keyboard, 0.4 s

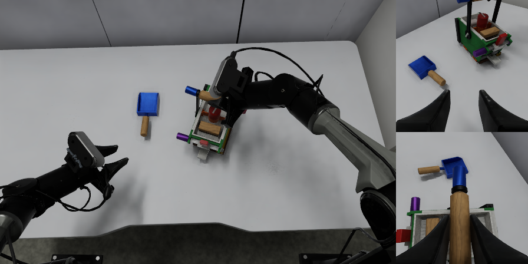R 38 666 377, -63 70 34, 37 -11 92, 22. L -192 703 246, 64 53 56, 66 0 -75, 34. Camera 853, -1 92 40, 100 1 0

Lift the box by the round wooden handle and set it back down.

R> f1 x22 L> x1
